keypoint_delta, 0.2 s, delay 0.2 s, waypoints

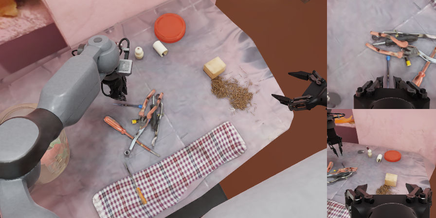R 348 853 372, -64 56 53, 64 1 77, 89. L -134 1024 400, 14 99 -1, -10 0 -100, 25. Camera 1110, 0 95 33, 100 0 0

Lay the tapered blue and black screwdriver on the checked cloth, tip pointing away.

L504528500500499496501499505
